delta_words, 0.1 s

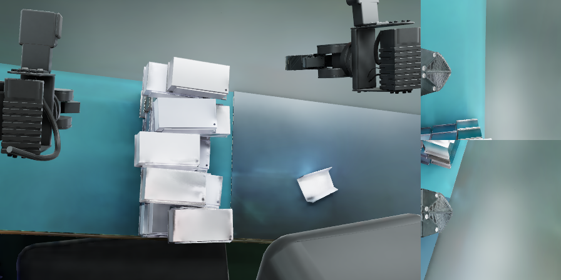R 407 823 311, -23 94 25, 96 18 22, 0. L 2 848 215, 17 93 32, 98 -16 -6, 0. Camera 967, 28 94 18, 96 -29 0

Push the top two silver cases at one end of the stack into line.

R left 23 down 17 near 11 tipnear 6 cw 1 tipright 2 L right 25 down 7 away 19 tipnear 5 tipleft 2
